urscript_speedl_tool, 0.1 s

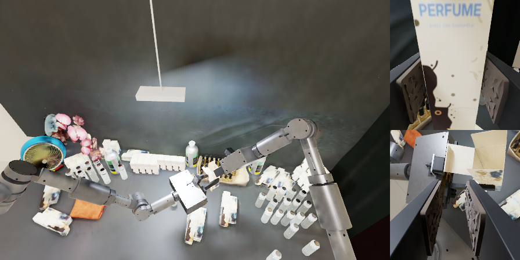R 97 542 394, -57 81 14, 72 40 57, 18. L 83 647 441, 86 1 51, 51 -2 -86, 36. Base. Camera 912, 1 66 75, 100 -1 0

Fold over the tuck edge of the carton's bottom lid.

speedl(in_tool([-0.023, 0.008, -0.071, -0.20, 0.31, -0.06]), a=5) # right
rq_move(197) # right
speedl(in_tool([0.004, 0.001, 0.002, -0.06, 0.05, 1.14]), a=5) # left
rq_move(147) # left
set_base([0.000, 0.000, 0.00])
